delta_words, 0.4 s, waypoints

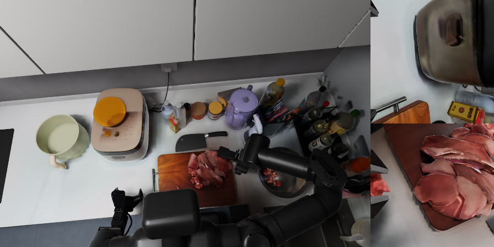R 249 1203 252, 0 100 0, 37 1 93, 30. L -292 1231 162, 3 57 82, 100 1 -5, 107. Camera 1342, -1 93 38, 100 1 0

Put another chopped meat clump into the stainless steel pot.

R right 161 up 2 away 19 cw 12 close 2
